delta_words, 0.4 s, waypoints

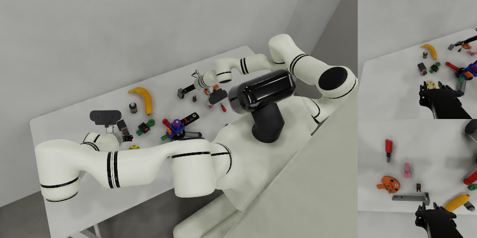R 35 959 807, -41 82 41, -79 -9 -61, 32. L -221 885 502, -1 83 55, 100 -1 3, 44. Camera 1035, 0 83 56, 100 0 0

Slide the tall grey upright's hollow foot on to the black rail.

R left 14 down 28 away 15 tipaway 0 close 1 L right 0
